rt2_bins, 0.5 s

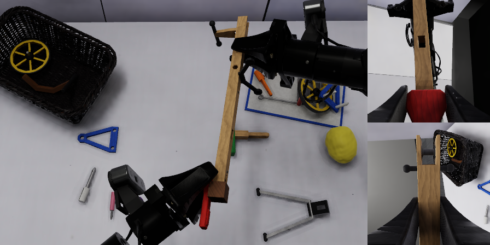R 433 -76 310, 37 87 -31, -13 -28 -95, 18. L 211 -19 324, 60 -79 17, 5 24 97, 35. Camera 28 14 931, 40 0 -92, 1 -100 0

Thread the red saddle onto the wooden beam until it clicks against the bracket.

0 128 128 128 128 128 128 255 127 126 127 121 130 128 255
